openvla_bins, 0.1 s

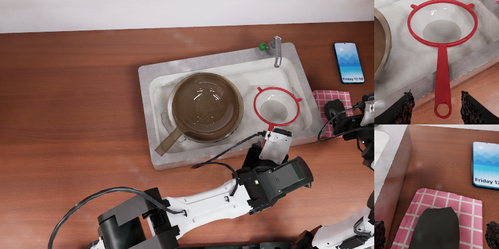R 461 -45 907, -18 -65 73, 98 -19 7, 83. L 207 61 816, 25 -46 85, 95 30 -12, 38. Camera 909, -1 -38 -93

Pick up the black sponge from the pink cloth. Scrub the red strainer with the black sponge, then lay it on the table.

128 128 128 128 128 128 239 127 128 128 128 127 129 108
